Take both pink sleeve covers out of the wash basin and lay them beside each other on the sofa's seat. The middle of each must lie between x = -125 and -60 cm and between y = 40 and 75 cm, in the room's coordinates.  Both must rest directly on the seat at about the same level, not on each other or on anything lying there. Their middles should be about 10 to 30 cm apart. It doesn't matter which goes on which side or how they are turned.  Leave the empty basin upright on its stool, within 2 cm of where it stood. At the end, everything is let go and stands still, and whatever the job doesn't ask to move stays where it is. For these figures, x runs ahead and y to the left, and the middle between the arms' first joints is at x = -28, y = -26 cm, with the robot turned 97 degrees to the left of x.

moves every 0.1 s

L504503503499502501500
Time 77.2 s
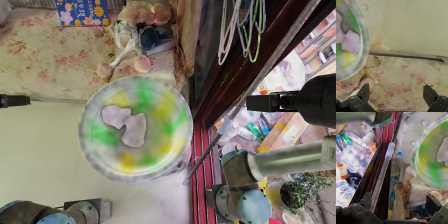C567 R555579289496589546400501490088 L389614303496588547400500493087

L515512510497508502500
L531527520494518505500
L548542528491527507500
L563554530489535510500
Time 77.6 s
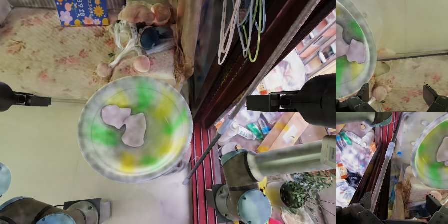C567 R555579289496589546400501490088 L402625310501591540402493517087

L575564528488541511500
L583572521487546512500
L587577511486548511500
L587579500486549511500
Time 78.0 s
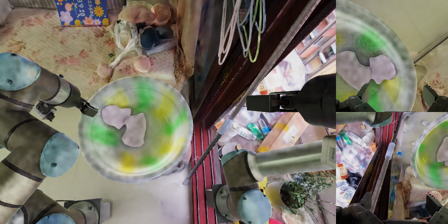C567 R555579289496589546400501490088 L431651317505597523429488569087

L583578490487548510500
L575575482488545509500
L564567476489540507500
L551557475491534505500
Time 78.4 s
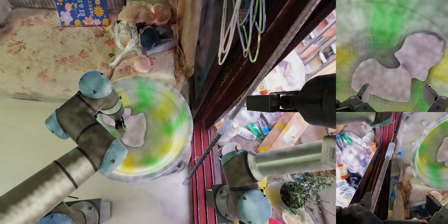C567 R555579289496589546400501490088 L458677311502600505477495597087

L536543478493526504500
L522527486496516502500
L509512493498507501500
L503503498
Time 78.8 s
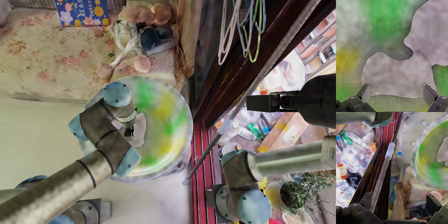C567 R555579289496589546400501490088 L465686306500600500496500600087

hold
hold
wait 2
L500506501500500500460
L499512502500500500460
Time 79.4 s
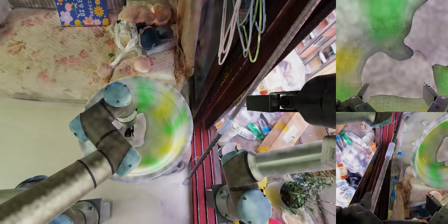C567 R555579289496589546400501490088 L465687306500600500496500600078

L499517503500500500460
L498517503500500500467
L498517502500500500482
L498516502500500500492
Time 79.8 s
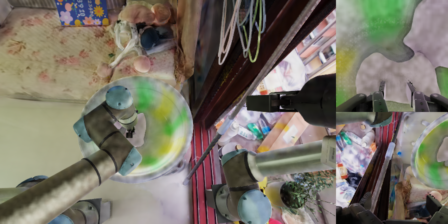C567 R555579289496589546400501490088 L465693307500600500496500600037

L499513502
L499513502
L499515501
L498517500
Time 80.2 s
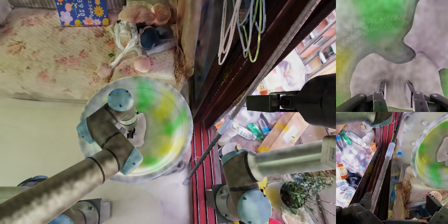C567 R555579289496589546400501490088 L465698307500600500496500600037

L499516500
L499514501
L499512501
L499510501
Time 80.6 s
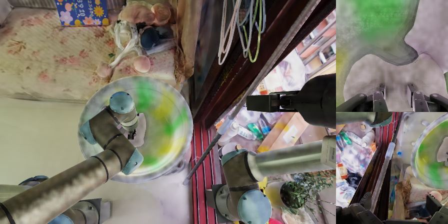C567 R555579289496589546400501490088 L465703308500600500496500600037

L499509500
L499508500
L499506500500500500487
L499505500500500500487
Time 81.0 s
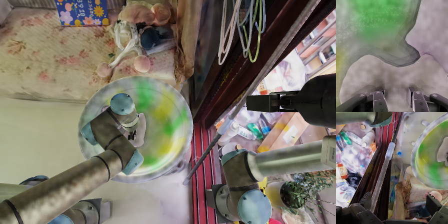C567 R555579289496589546400501490088 L465706308500600500497500600030

L499503500500500500475
L499503500500500500487
L499502500500500500476
L499502500500500500487
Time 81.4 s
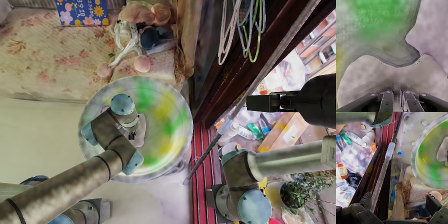C567 R555579289496589546400501490088 L465706308500600500497500600011

L499501500500500500488
L499501500500500500491
L499495500500500500493
L499489500500500501493
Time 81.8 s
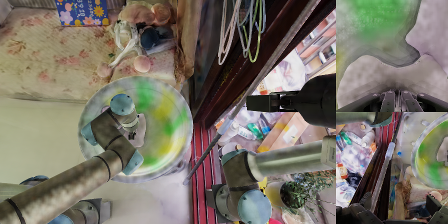C567 R555579289496589546400501490088 L465706307500600500497500600006

L500483500500500500493
L501482501
L501488500
L500494501
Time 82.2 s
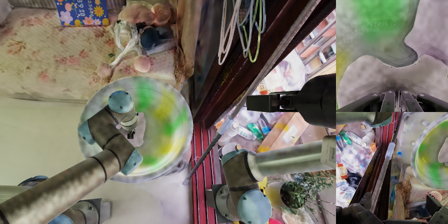C567 R555579289496589546400501490088 L464701307500600500497500600006

L501498501
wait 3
L501494504500499500493
L500479513500497500493
L497458526500493500493
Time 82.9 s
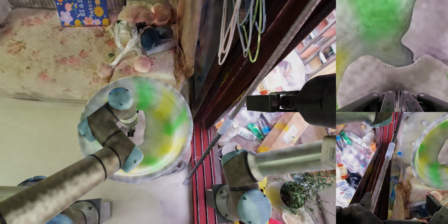C567 R555579289496589546400501490088 L465699309500600500496500600006

L492436536500490500493
L486421540500487500493
L479412537500487500493
L473410530500487500493
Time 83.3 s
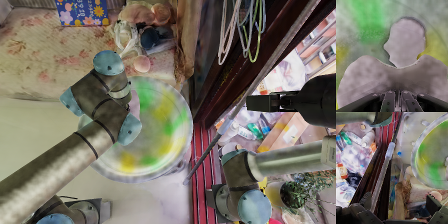C567 R555579289496589546400501490088 L459668324500600500479500598006

L470416521500488500493
L473431513500490500493
L481456507500494500493
L491480503
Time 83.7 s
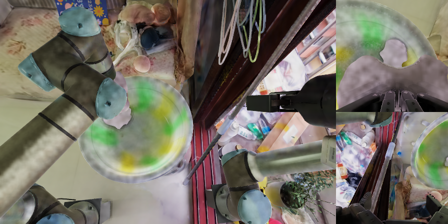C567 R555579289496589546400501490088 L451646328500600500469500595006

L497495501
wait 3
L499500506501498500493
L494500524501496500493
L486502551500492500493
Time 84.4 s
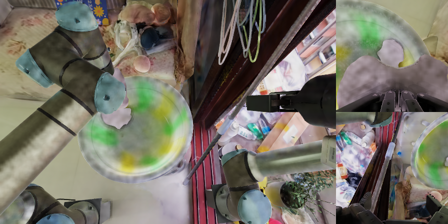C567 R555579289496589546400501490088 L450645331500600501467499594006

L475506578499488500493
L461513596499485500493
L444523607500483500493
L426534610500482500493
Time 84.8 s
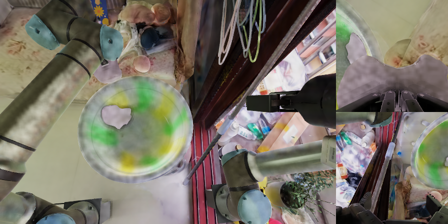C567 R555579289496589546400501490088 L437648363500600500451500587006

L410545606500481500493
L400552595500481500493
L398556578499483500493
L405553560499486500493
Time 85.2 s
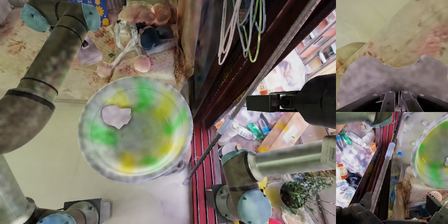C567 R555579289496589546400501490088 L402665399500600501432500573006

L423545540499489500493
L450530522500493500493
L478515509500497500493
L495505503
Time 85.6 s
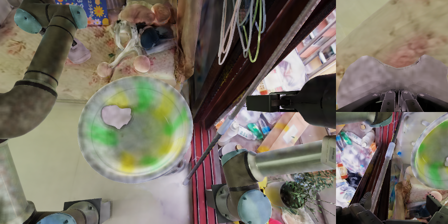C567 R555579289496589546400501490088 L381677410500600500425500566006

L500502500
L500503500
L500503500
hold
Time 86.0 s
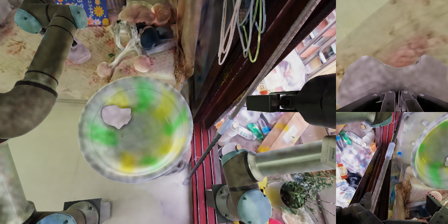C567 R555579289496589546400501490088 L381677410500600500425500566006

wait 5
L500506500
L500512500
L500517499
L500517499
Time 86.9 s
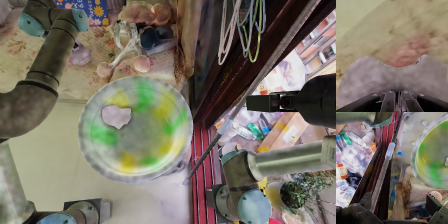C567 R555579289496589546400501490088 L381681410500600500425500566006

L500514499
L500511500
L500509500
L500507500
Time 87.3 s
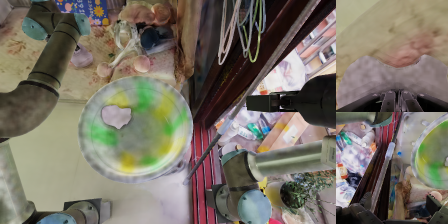C567 R555579289496589546400501490088 L381685410500600500425500566006

L500506499
L500504499
L500503499
L500500500500500500514
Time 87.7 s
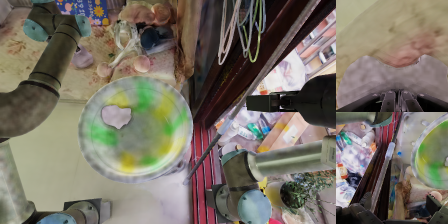C567 R555579289496589546400501490088 L381686410500600500425500566006

L500500500500500500508
L500499500500500500523
L500498499500500500514
L500492499500500500514
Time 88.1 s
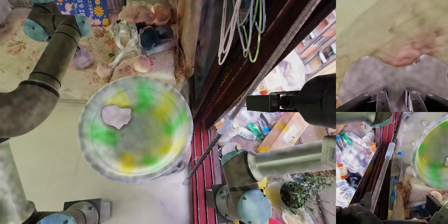C567 R555579289496589546400501490088 L381686410500600500425500566028

L500486500
L500480501
L500479501
L500481500
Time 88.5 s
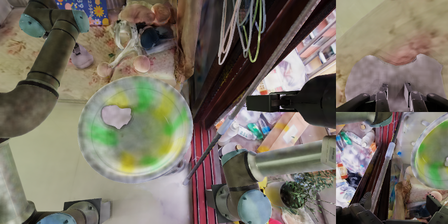C567 R555579289496589546400501490088 L381681410500600500425500566029

L500481500500500500470
L500481500500500500470
L500480500500500500471
L500483500500500500487
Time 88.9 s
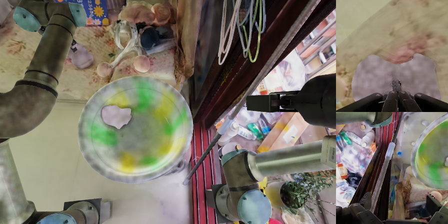C567 R555579289496589546400501490088 L381676410500600499425500566000

L500484500
L500490500
L500496500
L500497500
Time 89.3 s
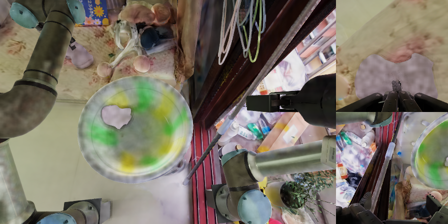C567 R555579289496589546400501490088 L381672410500600499425500566000

L500497500
hold
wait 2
L505495498501499501500
L520487491501499502500
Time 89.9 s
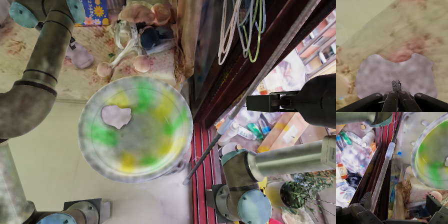C567 R555579289496589546400501490088 L382671409500600500424500566000

L540476479501499504500
L558466466501499506500
L567460452503498507500
L571459440504498508500
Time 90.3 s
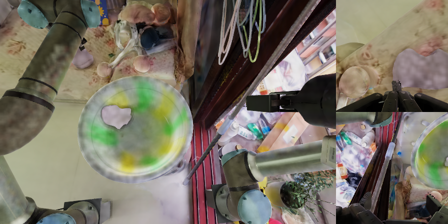C567 R555579289496589546400501490088 L399661399493600501424494564000

L568462430505498508500
L561467424506498508500
L551474422507497507500
L540482426507498506500
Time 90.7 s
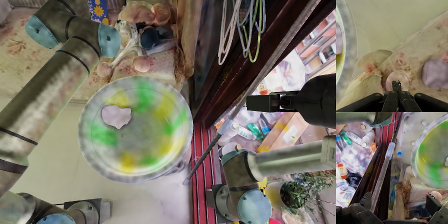C567 R555579289496589546400501490088 L424647369482598509423480561000

L529489436506498504500
L518494450505499503500
L510497469504499502500
L504500487
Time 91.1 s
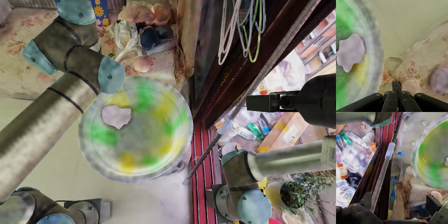C567 R555579289496589546400501490088 L430645352479597515423474558000

L501501497
hold
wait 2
L503507494
L508523480501498503500
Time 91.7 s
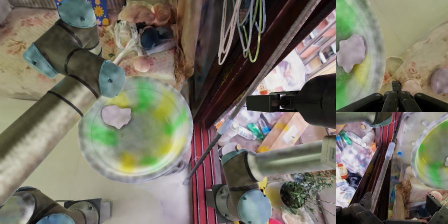C567 R555579289496589546400501490088 L430646351478596515423474558000

L513543460503496506500
L513557446505495509500
L508561441507496509500
L502554448507497508500
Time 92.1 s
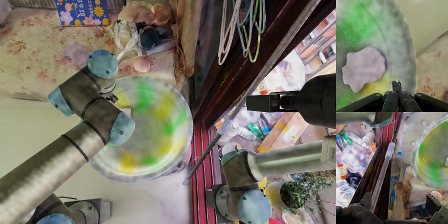C567 R555579289496589546400501490088 L434664334469593519423463553000

L498537464506498505500
L498516484503499502500
L499504496
hold
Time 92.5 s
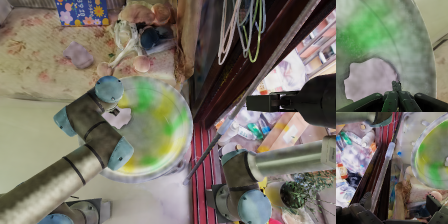C567 R555579289496589546400501490088 L434673325464591523424458549000

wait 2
L498505502
L496510503
L494515504
L494516504
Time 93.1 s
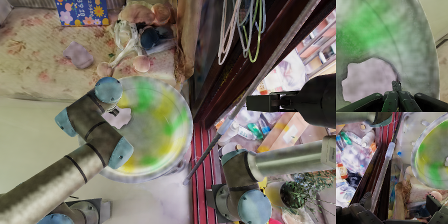C567 R555579289496589546400501490088 L432676326465591523424458549000

L494516505
L494516505
L494515505
L495513504
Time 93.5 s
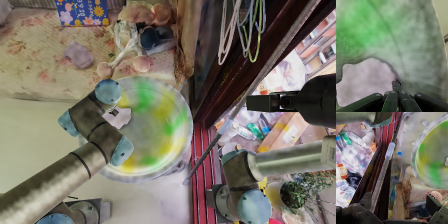C567 R555579289496589546400501490088 L430682328465591523424458549000

L498513501
L502515498
L504517497
L504517497
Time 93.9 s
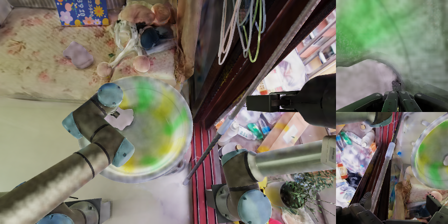C567 R555579289496589546400501490088 L431686328465591523424458549000

L504516497
L504516496
L505516495
L506515495
